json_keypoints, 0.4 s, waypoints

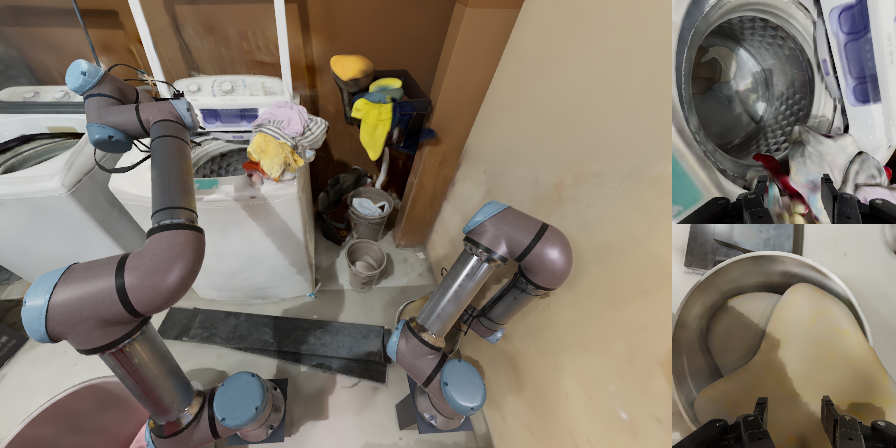R 354 -458 277, 0 0 -100, 100 -10 0, 49. L 690 474 998, 55 -37 -75, 67 -34 66, 49. Camera -122 58 1420, 68 -4 -73, -5 -100 1
{"right": {"points": [354.2, -458.8, 397.3, 319.6, -454.9, 277.3, 388.8, -461.7, 277.3]}, "left": {"points": [623.4, 517.7, 1087.3, 713.1, 462.1, 1020.4, 666.7, 485.6, 974.6]}}

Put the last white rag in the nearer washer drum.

{"right": {"points": [354.2, -458.8, 397.3, 319.2, -454.9, 277.3, 389.2, -461.7, 277.3]}, "left": {"points": [493.7, 403.7, 1106.1, 563.7, 344.1, 1021.4, 520.6, 385.5, 985.5]}}
